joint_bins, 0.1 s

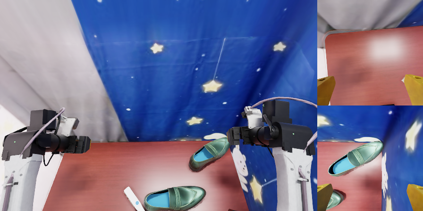R joints -12 76 99 -83 -5 -12, 275 -354 325, 49 -1 -87, 2 -100 3, 94. L joints 7 75 93 -83 6 10, 268 326 302, 44 -4 -90, -7 -100 1, 88. Camera -42 -27 900, 64 1 -77, -1 -100 -3

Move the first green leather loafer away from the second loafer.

128 128 128 128 128 128 255 116 124 122 128 126 125 216
